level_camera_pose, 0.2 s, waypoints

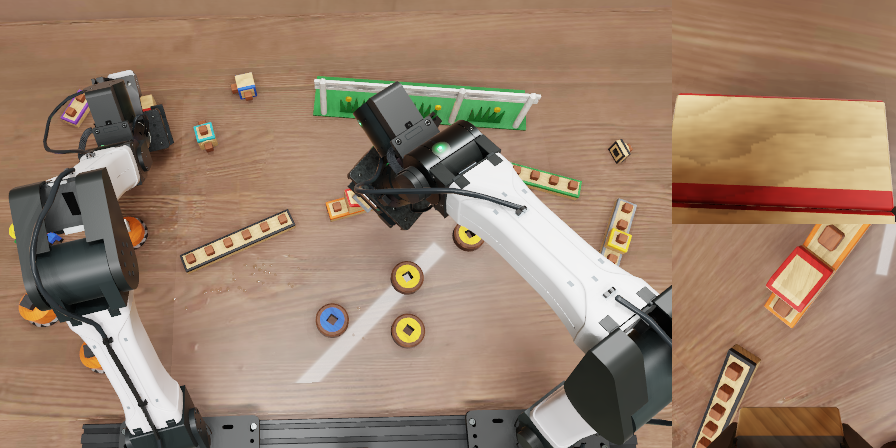R 48 735 302, -28 93 23, 71 37 -60, 31. L -346 888 501, -18 71 68, 97 1 25, 63. Camera 903, 0 94 33, 100 0 0
R512684326472593523571537440031 L414722375482571568597501525063

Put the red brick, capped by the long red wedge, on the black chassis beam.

R512684326472593523571536440000 L413711377482570570596497527022
